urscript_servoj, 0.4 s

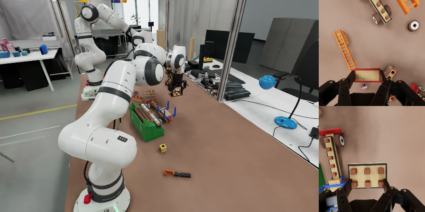R joints 51 51 -13 -58 11 109 -50, 558 10 152, 0 -1 -100, 100 1 0, 77. L joints -68 -9 56 -136 14 133 -43, 488 447 199, 5 2 -100, 38 -92 0, 63. Camera 53 -936 716, 30 79 -53, 93 -36 0
servoj([0.8975, 0.8954, -0.2351, -1.0132, 0.1910, 1.9062, -0.8774]) # right
rq_move(29) # right
servoj([-1.1911, -0.1581, 0.9858, -2.3781, 0.2405, 2.3228, -0.7510]) # left
rq_move(71) # left

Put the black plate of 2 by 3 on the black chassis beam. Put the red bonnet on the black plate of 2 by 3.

servoj([0.9933, 0.8390, -0.2136, -1.1245, 0.1740, 1.9593, -0.8411]) # right
rq_move(147) # right
servoj([-1.1935, -0.1532, 0.9831, -2.3646, 0.2399, 2.3248, -0.7536]) # left
rq_move(190) # left
